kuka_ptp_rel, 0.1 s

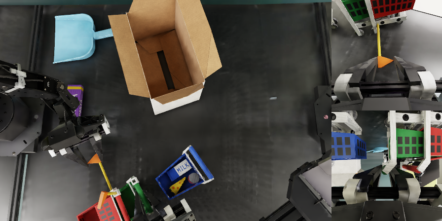R joints 38 53 -41 -59 89 -73, -201 76 128, 73 46 -50, -51 86 4, 11. L joints 12 2 65 -83 49 152, -109 220 51, -71 -31 -63, -40 92 -1, 33. Camera -165 8 802, 24 3 -97, 1 -100 -3

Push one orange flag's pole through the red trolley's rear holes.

R: GRIP(0.0)
L: PTP_REL {A1 -1.36, A2 -1.79, A3 2.66, A4 -2.65, A5 -0.72, A6 1.37}
L: GRIP(22.2)
